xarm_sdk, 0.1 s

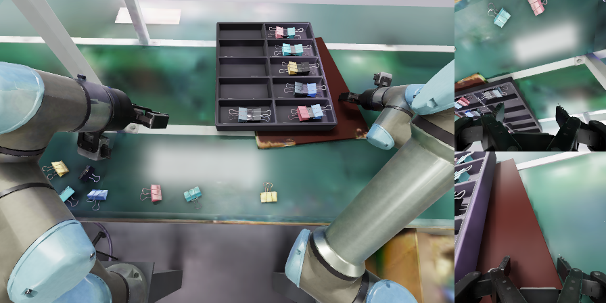R 687 -466 19, 61 12 -78, -6 -98 -20, 73. L 389 202 311, 54 -20 -82, 34 94 0, 80. Camera 79 19 748, 44 0 -90, 2 -100 1
right.set_servo_cartesian([686.7, -466.4, 18.9, -165.4, -36.1, -12.4])
right.set_gripper_position(708)
left.set_servo_cartesian([389.4, 202.4, 311.4, -179.8, 34.9, 160.1])
left.set_gripper_position(773)

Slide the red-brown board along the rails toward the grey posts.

right.set_servo_cartesian([689.2, -448.6, 23.0, -165.2, -36.6, -12.5])
right.set_gripper_position(710)
left.set_servo_cartesian([389.3, 202.6, 311.3, -179.9, 34.9, 160.2])
left.set_gripper_position(779)
